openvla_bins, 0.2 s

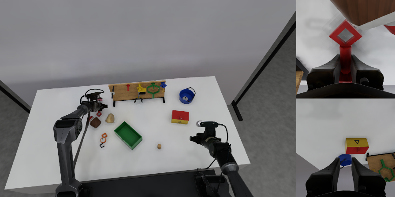R 266 190 875, -3 -2 100, -100 -7 -3, 21. L -339 59 1195, -2 8 100, -100 7 -2, 16. Camera 1042, -2 -56 -83

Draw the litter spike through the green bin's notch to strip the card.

128 128 128 128 128 128 56 128 120 116 128 128 128 9
